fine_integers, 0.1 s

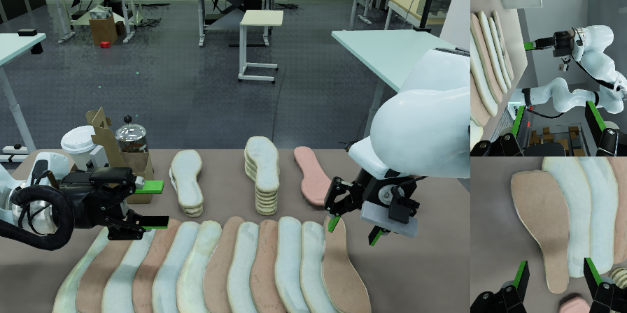R 360 -201 90, 0 22 -98, 25 95 21, 73. L 334 131 184, 0 -100 0, -4 0 100, 75. Camera -81 16 562, 83 0 -56, -1 -100 0
35968,-20124,9049,-3878,-30765,-3375,7298,33411,13090,18366,15728,-321,352,7514

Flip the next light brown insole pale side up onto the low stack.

36009,-20121,9091,-3930,-30762,-3426,7318,33412,13086,18371,15735,-315,363,7554
